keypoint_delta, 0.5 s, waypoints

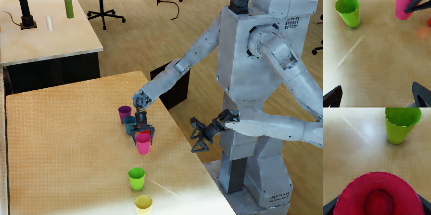R -89 1187 1421, 11 71 -69, -99 2 -14, 74. L 145 1112 1328, -69 72 3, 4 -1 100, 89. Base. Head 0 55. Camera 1306, 0 56 83, 100 0 0

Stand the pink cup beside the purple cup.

R452445611491501497502498500 L500500500
